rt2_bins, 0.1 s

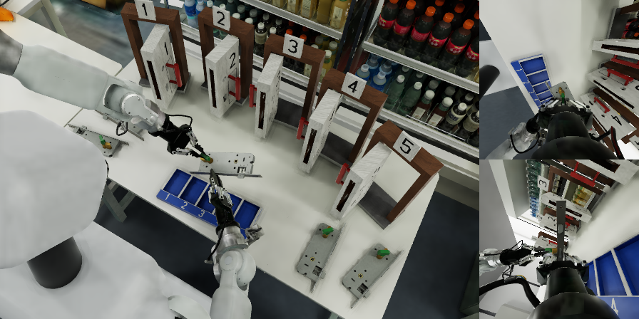R 447 13 117, 72 70 0, 28 -29 -91, 20. L 462 53 162, 25 -55 -80, 92 -12 37, 9. Camera -13 -343 1179, 44 25 -86, 50 -87 0

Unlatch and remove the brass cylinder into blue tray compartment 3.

0 128 129 128 128 127 128 255 128 128 128 123 134 140 255
